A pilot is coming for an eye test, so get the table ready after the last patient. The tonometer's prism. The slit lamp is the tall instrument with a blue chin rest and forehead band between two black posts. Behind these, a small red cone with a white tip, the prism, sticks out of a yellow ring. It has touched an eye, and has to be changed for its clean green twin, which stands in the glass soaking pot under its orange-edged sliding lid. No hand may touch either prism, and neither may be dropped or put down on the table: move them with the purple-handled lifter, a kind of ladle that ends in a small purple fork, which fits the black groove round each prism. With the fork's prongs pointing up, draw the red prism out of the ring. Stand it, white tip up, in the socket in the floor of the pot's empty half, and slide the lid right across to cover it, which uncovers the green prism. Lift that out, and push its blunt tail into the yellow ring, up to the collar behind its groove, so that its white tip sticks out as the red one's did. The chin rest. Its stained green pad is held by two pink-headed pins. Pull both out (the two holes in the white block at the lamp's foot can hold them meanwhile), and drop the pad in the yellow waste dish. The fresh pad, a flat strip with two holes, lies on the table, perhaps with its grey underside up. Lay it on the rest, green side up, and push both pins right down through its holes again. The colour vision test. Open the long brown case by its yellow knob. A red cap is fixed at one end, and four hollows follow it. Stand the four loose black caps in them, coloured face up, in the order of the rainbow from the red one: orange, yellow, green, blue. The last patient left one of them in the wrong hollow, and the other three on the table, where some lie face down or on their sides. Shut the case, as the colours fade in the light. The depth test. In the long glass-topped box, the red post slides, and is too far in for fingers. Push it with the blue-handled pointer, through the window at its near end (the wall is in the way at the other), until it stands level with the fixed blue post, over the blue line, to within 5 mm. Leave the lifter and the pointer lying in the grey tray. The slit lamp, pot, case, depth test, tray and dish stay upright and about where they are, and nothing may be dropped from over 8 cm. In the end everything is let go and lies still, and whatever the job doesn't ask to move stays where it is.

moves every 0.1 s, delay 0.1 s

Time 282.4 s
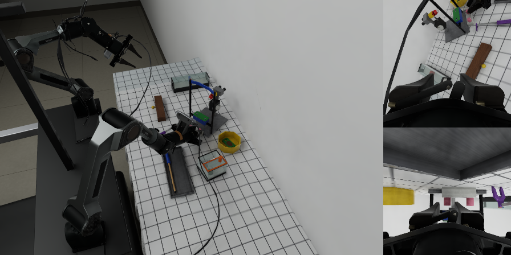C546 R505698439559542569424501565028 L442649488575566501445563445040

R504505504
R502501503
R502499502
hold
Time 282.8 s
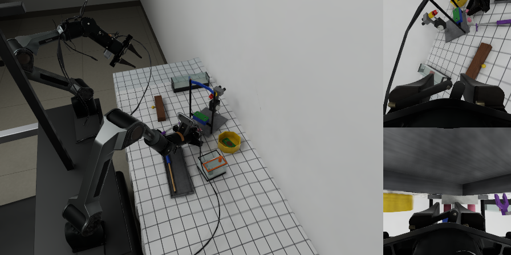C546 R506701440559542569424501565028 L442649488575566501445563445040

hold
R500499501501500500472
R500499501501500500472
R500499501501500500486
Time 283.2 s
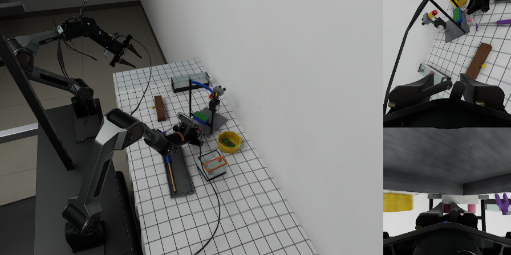C546 R507701440559541569424500565013 L442649488575566501445563445040

R500499500500500500488
R500500500500500500488
R500500500500500500488
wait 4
R500498500
R500496500
R500492500
R499488501
R499483501
R499480501
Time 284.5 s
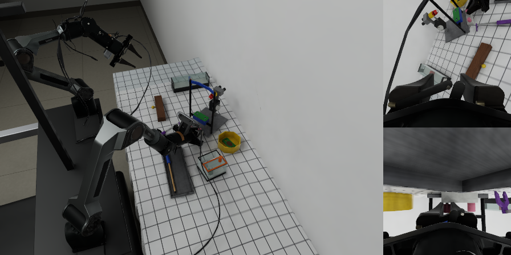C546 R506700440559541569424500565013 L442649488575566501445563445040

R499475501
R499471501
R500463499
R500457497
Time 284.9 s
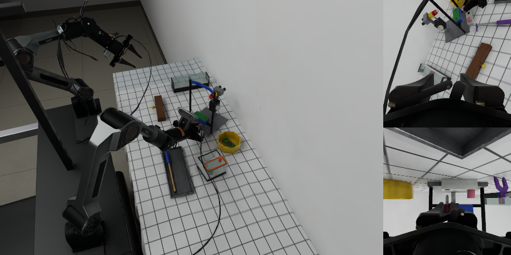C546 R507693440559541569424500565013 L442649488575566501445563445040

R503456502
R507459506
R512475513
R515490517
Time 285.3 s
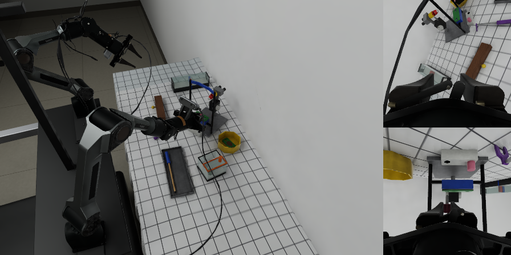C546 R508680443559540570424500565013 L442649488575566501445563445040

R512504514
R508517509
R503520503
R501515500
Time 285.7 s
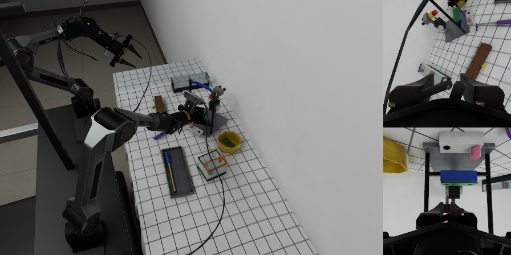C546 R512680447559540570424500565013 L442649488575566501445563445040

R501507499
hold
hold
hold
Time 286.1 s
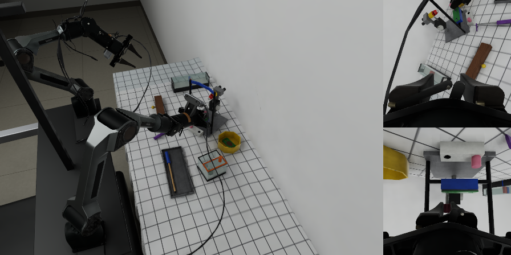C546 R512682447559541569424500565013 L442649488575566501445563445040

hold
R499500500
R498500501
R498501501
R497501502
R497502502
R498503502
R499504501
R499505501
R498503501
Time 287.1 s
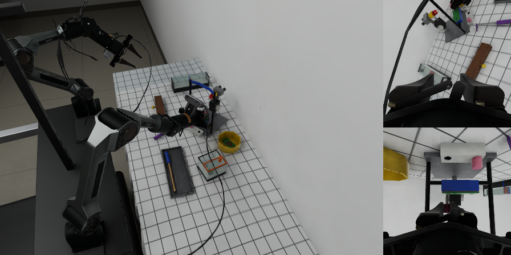C546 R513683447560541569424500565013 L442649488575566501445563445040

R498502501
R498501501
R498501501
R497502501
R497502501
R498501500
R498502500
R498502500
R498502500
R498502500
hold
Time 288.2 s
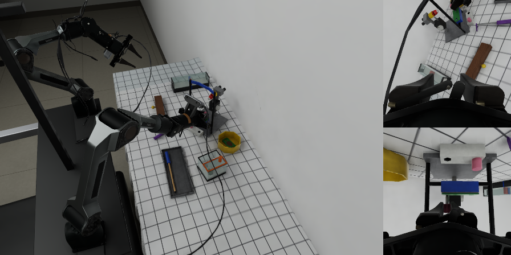C546 R513683447560541569424500565013 L442649488575566501445563445040

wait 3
R501500499
R502500498
R502500498
R502499498
R501499498
R501499499
hold
R501498499
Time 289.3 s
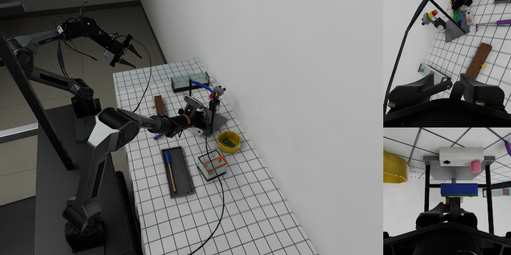C546 R512684447559542569424500565013 L442649488575566501445563445040

R501498499
R502498499
R502498499
R502498499
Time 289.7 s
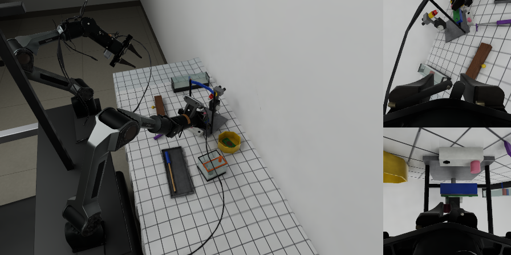C546 R512684447559542569424500565013 L442649488575566501445563445040

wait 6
R500499500
R500500500
R499501500
R499502501
R499503501
R499503501
R499504501
R499505501
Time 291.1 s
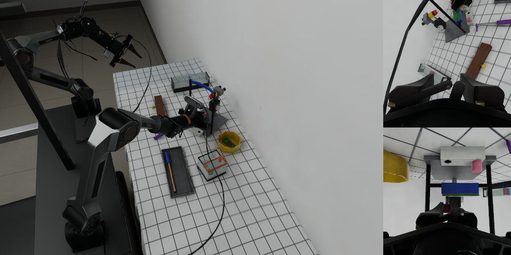C546 R512684447559541569424500565013 L442649488575566501445563445040

R499505501
R499505501
R499505501
R499505501
R499505501
R499504501
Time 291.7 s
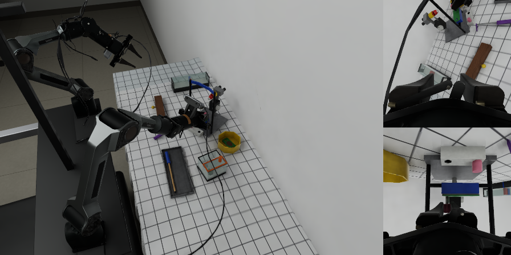C546 R513684447560541569424500565013 L442649488575566501445563445040

R499502500
hold
R500501500
hold
R500504500
R501505499
R501507500
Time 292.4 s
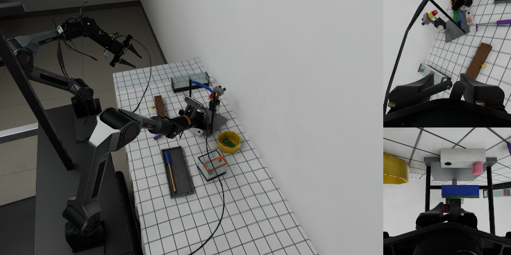C546 R513685447560541569424500565013 L442649488575566501445563445040

R500508500
R500509500
R500509500
R499509500
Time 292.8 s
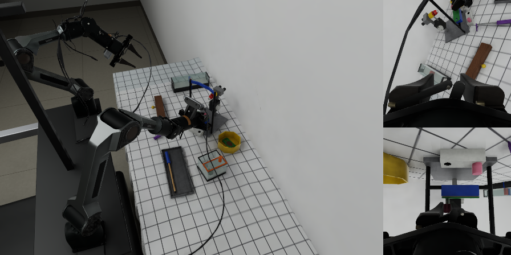C546 R513685447560540569424500565013 L442649488575566501445563445040

R499509500
R499509499
R499509499
R499509499
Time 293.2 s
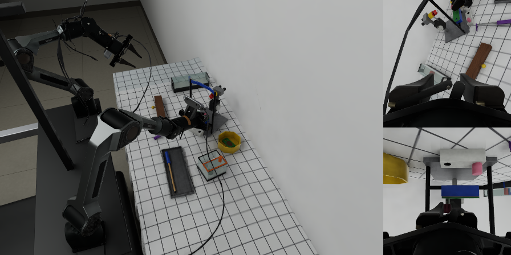C546 R513685447560539570424500565013 L442649488575566501445563445040

R499508499
R499508499
R499508500
R500508500
R500508500
R500508501
R501507501
R501507501
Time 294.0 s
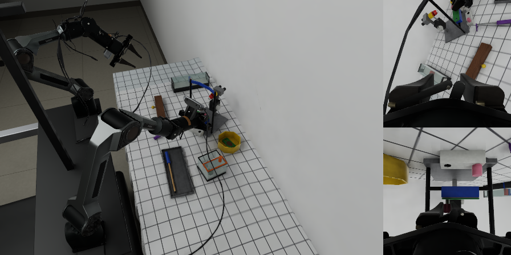C546 R513686447560540569424500565013 L442649488575566501445563445040

R501505501
hold
hold
R501499501500499500514
R500499501500499500512
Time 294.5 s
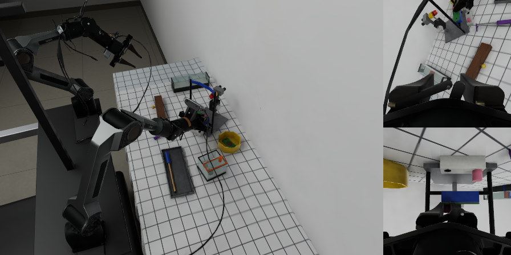C546 R513688447560541569424500565014 L442649488575566501445563445040

R500500500500500500510
hold
R501498499
R501498500
R501498500
R501498500
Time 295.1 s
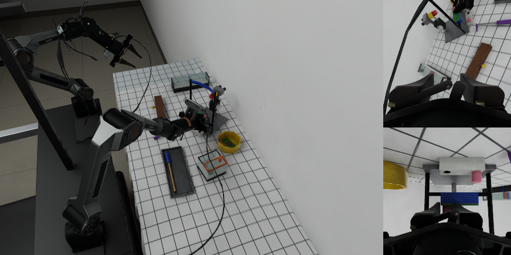C546 R513688447559541569424500565025 L442649488575566501445563445040

R500498500
hold
hold
hold
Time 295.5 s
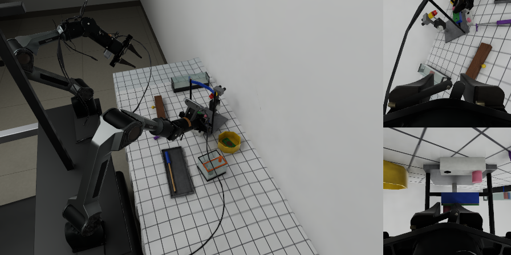C546 R513688447559541569424500565025 L442649488575566501445563445040

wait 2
R499497500
R497495499
R494488496
R492482493
R489481490
R486483489499498501500
R481497491498496501500
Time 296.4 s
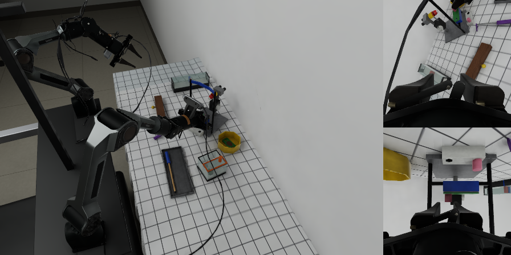C546 R512682445560539569425500566025 L442649488575566501445563445040

R477509493498495501500
R470522496498493500500
R464527499499491500500
R466524501501491500500
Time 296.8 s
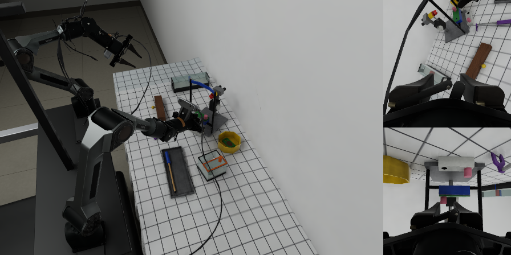C546 R505685443557541571422501562025 L442649488575566501445563445040

R469522501501491501500
R477518500500493501500
R483515500500495501500
R489510500499497501500
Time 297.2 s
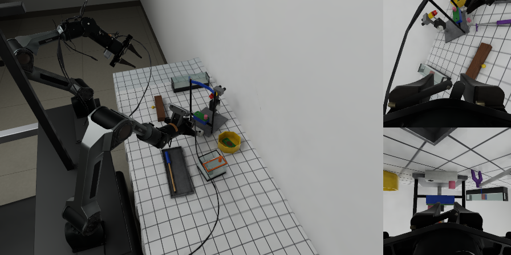C546 R497689443551540576417501556025 L442649488575566501445563445040

R493508500
R494508499
R495507499
R495507499
R494507499
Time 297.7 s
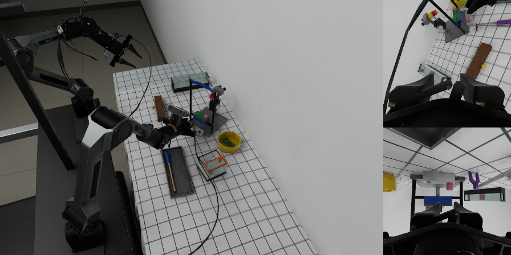C546 R497690443550540577416501555025 L442649488575566501445563445040

R495507499
R497505500
R499503500
hold
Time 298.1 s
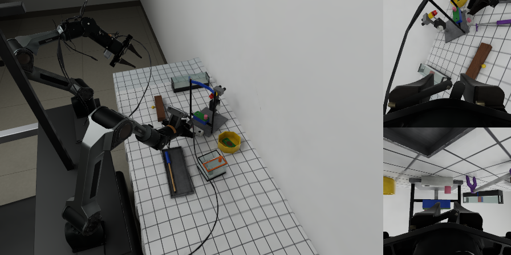C546 R495691443549541577416501554025 L442649488575566501445563445040

hold
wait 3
R501502501
R503504502
R506509505
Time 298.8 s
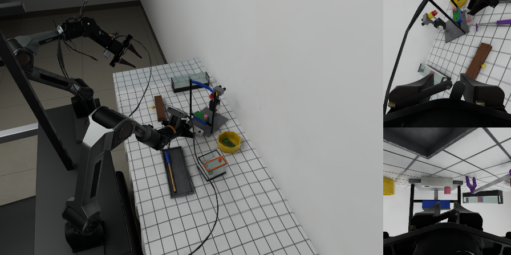C546 R495692443549541577416501554025 L442649488575566501445563445040

R508512508
R510512511
R510511512
R509508511
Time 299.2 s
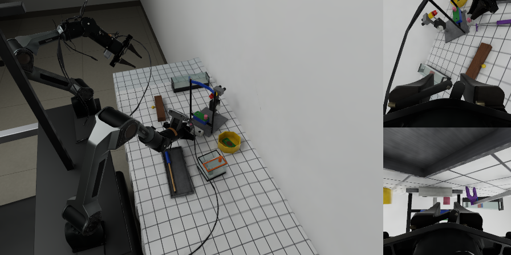C546 R496698445548543576415501553025 L442649488575566501445563445040

R508505509
R507501507
R506498505
R505496504
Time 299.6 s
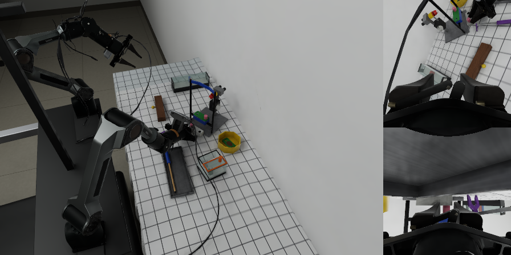C546 R497701447548543577415501553025 L442649488575566501445563445040

R504496503
R504496503
R504496502
R504496502
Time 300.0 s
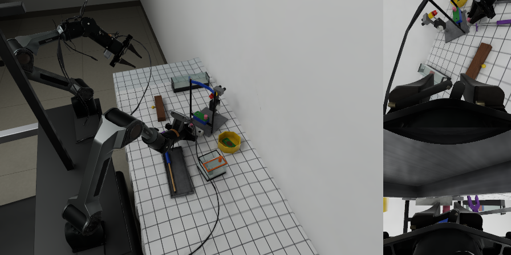C546 R497701447548542577415501553025 L442649488575566501445563445040

R504496502
R503497501
R502498500
hold
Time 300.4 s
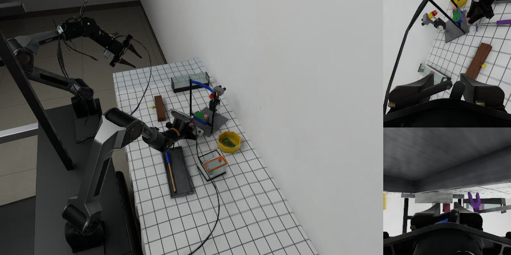C546 R498700448549541577415501553025 L442649488575566501445563445040

hold
R501500499500500500475
R501500499500500500475
R500500500500500500487
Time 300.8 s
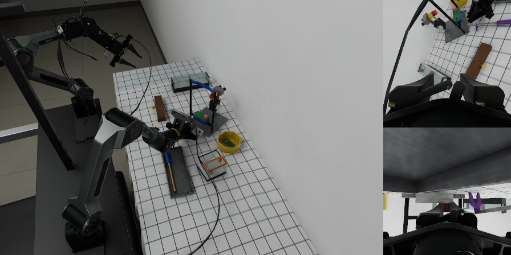C546 R498700448549541577415501553013 L442649488575566501445563445040

R500500500500500500487
R500500500500500500487
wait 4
R500499500
R499497500
R499493500
R499489501
R498484501
R498479501
R498474502
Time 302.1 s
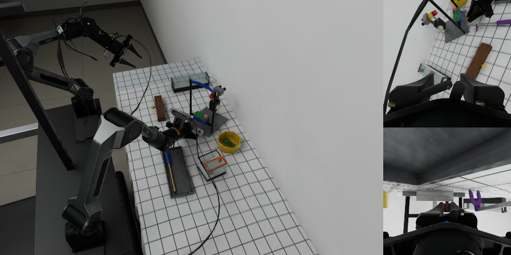C546 R498699447549542577415501553013 L442649488575566501445563445040

R499471502
R500463500
R500455498501500501490
R503453503
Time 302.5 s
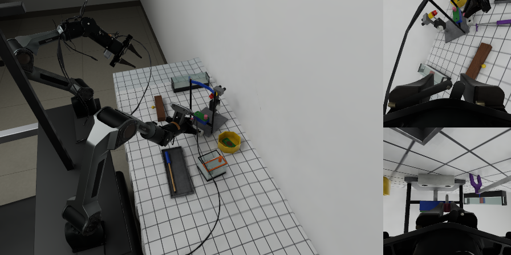C546 R499690447549542576416501554013 L442649488575566501445563445040

R506455508
R512472514
R515487518
R513502516
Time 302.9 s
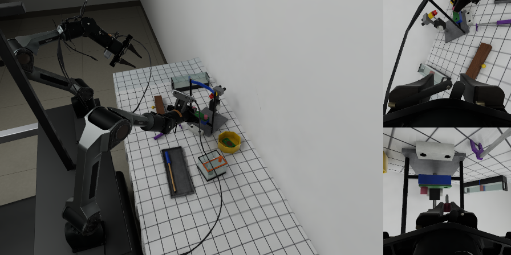C546 R501678451548541577415499553013 L442649488575566501445563445040

R508515511499500500490
R503517505
R501513502
R501503501
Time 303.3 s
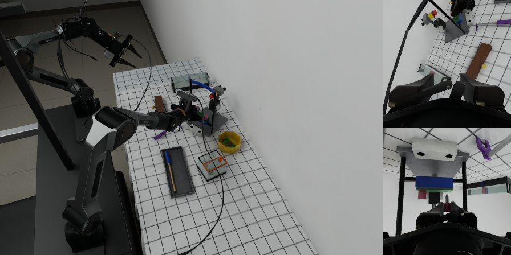C546 R504682454548542577415500553013 L442649488575566501445563445040

R501498501
R501497501
R501498501
R501498501
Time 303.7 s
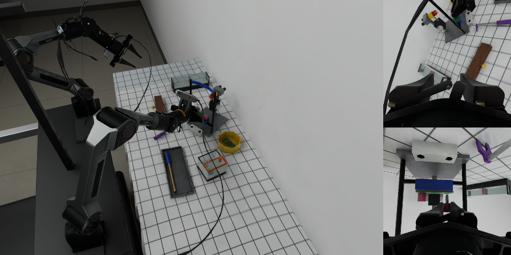C546 R504682454548542577415500553013 L442649488575566501445563445040

R501498501
hold
hold
hold
hold
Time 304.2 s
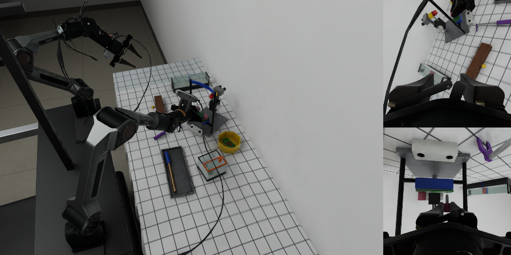C546 R504682455548541577415500553013 L442649488575566501445563445040

hold
R499500501
R499501502
R499502502
R498503502
R498504501
R498503501
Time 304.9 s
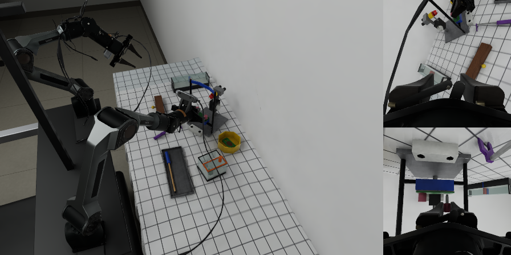C546 R504683455549541577416500554013 L442649488575566501445563445040

R499503501
R498502501
R498502501
R498501501
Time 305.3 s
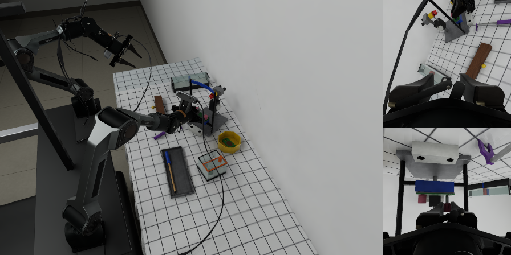C546 R504683455549541577416500554013 L442649488575566501445563445040

R498501501
hold
hold
R500500499
hold
R500500498
R500500498
hold
R499501498
R499501499
R499501499
R499501499
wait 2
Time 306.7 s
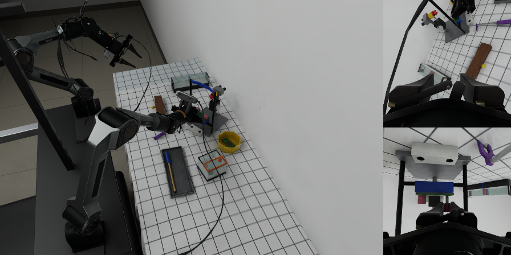C546 R504684455549541577415500553013 L442649488575566501445563445040

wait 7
R500501500
R500502500
R500502500
R500503500
R500504501
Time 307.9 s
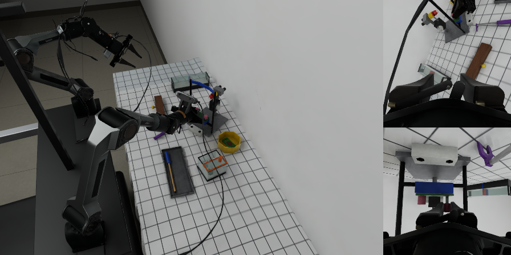C546 R504684455549541577415500553013 L442649488575566501445563445040

R500504500
R500504500
R500505500
R500505500
R500504500
R500505500
R500504500
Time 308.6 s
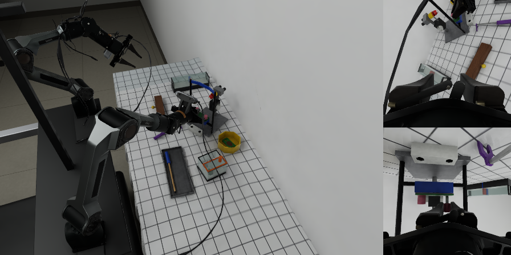C546 R504684455549541577415500553013 L442649488575566501445563445040

R500503500
hold
hold
hold
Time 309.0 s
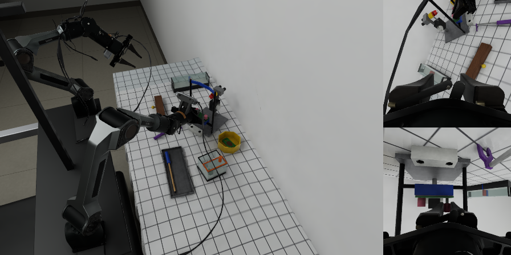C546 R504685455548541577415500553013 L442649488575566501445563445040

R500501500
R500503500
R500505500
R500506500
R501508500
R500508500
